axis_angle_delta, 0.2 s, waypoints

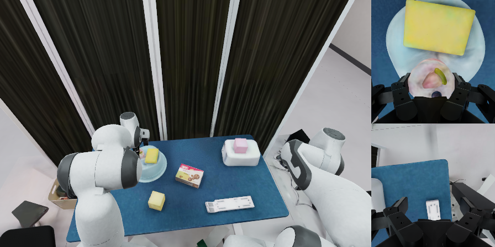R 312 -506 290, 0 0 -100, -100 1 0, 85. L 571 286 131, 1 0 -100, -99 -11 -1, 64. Camera -111 20 1106, 69 -2 -72, -1 -100 2

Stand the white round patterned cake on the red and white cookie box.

right position: 0.0 -0.1 0.1; rotation: -0.49 0.87 0.04 0.1
left position: -0.7 -1.6 3.6; rotation: -0.67 0.39 0.63 0.5; gripper: 2.4
